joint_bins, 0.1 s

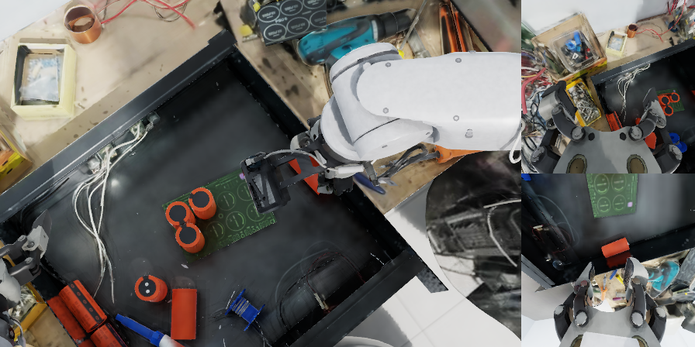R joints -4 -40 -7 -106 -22 -24 66, 379 -162 123, 5 16 -99, 100 -9 3, 54. L joints 89 -85 -93 -126 77 -7 -63, 463 238 217, 81 -14 -57, -15 -99 3, 121. Camera 228 -3 920, 22 -10 -97, -44 -90 0

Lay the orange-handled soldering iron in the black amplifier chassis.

128 136 128 124 126 127 126 126 128 128 128 128 128 128 128 255
